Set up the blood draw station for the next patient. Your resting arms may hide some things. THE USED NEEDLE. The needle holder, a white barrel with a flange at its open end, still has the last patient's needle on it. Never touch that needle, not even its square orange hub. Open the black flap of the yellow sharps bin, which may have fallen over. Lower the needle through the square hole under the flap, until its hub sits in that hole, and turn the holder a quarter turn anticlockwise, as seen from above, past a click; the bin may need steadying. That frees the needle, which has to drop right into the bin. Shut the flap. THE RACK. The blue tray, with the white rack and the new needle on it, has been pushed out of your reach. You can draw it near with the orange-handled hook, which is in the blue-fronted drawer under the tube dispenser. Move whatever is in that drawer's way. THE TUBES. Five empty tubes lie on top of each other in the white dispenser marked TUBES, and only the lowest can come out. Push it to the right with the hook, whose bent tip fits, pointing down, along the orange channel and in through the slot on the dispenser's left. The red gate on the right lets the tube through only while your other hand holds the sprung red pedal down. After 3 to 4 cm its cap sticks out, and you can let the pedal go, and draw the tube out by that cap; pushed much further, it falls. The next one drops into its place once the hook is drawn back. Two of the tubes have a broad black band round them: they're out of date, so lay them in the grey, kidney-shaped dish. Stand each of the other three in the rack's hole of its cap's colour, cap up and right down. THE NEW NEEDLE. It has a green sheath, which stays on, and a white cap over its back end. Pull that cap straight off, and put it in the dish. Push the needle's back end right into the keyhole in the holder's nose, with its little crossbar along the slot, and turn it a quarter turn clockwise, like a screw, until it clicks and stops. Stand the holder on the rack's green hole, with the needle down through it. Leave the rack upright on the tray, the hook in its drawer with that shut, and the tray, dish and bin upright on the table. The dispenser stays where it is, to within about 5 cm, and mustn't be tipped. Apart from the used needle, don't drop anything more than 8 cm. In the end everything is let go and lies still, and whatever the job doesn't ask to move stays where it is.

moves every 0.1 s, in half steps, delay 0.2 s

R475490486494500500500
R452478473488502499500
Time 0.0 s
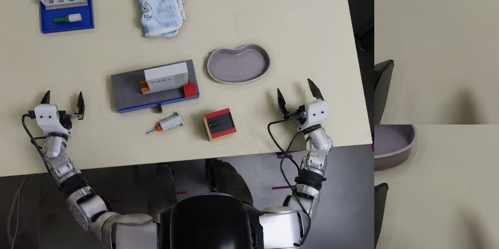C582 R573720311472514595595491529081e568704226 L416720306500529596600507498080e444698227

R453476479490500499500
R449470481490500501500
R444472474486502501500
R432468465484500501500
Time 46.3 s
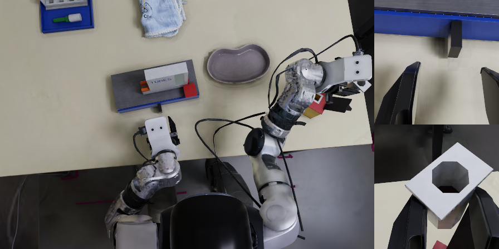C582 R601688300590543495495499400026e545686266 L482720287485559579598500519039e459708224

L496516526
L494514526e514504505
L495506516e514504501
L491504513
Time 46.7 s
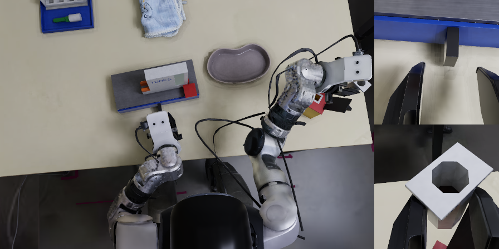C582 R601688300590543495495499400026e545686266 L483722291484560578598501519036e461708226

L491508513
L493510518
L493506520
L491506517
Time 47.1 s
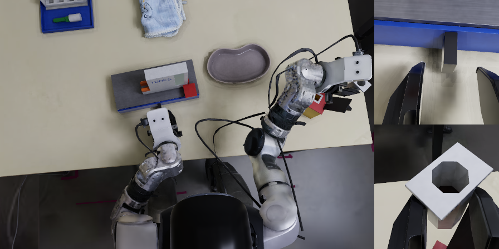C582 R601688300590543495495499400026e545686266 L482724293484561578598501519036e462709226

L493502514
L493498510
L495496508
L496496506
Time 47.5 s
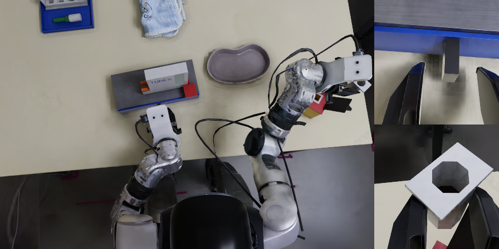C582 R601688300590543495495499400026e545686266 L482725295484561578598501520036e462708227

L496496506
L496494506
L496494506
L496496506
L498496506
L498496506
L496496506
L496494506
L498494506
L498496506
L498496504
L498496504
L498496504
L498496504
L498496504
L498496504
L498496504
L498498504
hold
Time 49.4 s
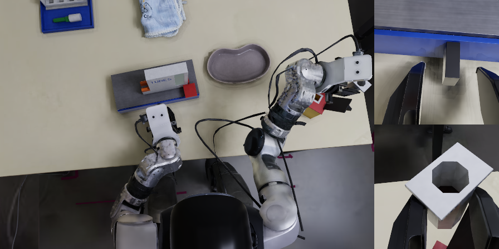C582 R601688300590543495495499400026e545686266 L482725295484560578598501520036e462708227

hold
hold
L498500500500498500464
L498500500500498500464
L498500500500498500480
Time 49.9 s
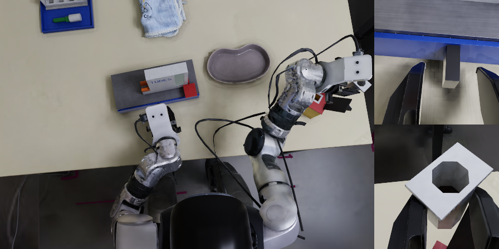C582 R601688300590543495495499400026e545686266 L482725295484560578598501520028e462708228

L502500500500500498492
L502500500500500498492
L502500500500500500492
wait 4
L505500486
L508500474
L511500457
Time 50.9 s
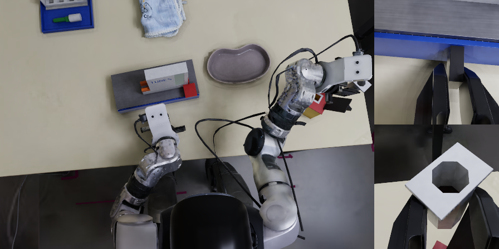C582 R601688300590543495495499400026e545686266 L481724295482560578598501521009e462708226

L513500449
L510500465
L510498469
L510500467
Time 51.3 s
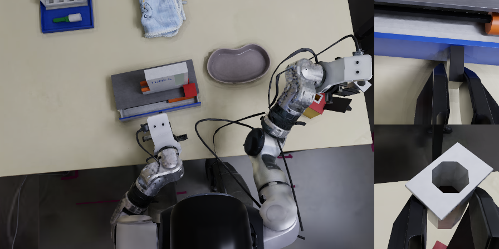C582 R601688300590543495495499400026e545686266 L482724288482560578598501521009e462709222

L510498465
L508498476e510502473
L507498480e512502475
L505500480
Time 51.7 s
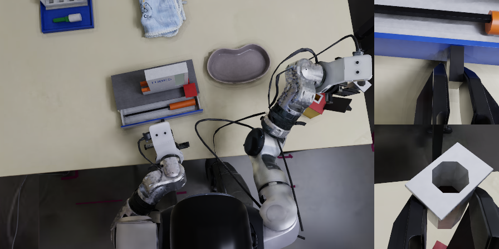C582 R601688300590543495495499400026e545686266 L484724284482560578598501522009e462709218

L505500480
L505500480
L505498480
L505498478
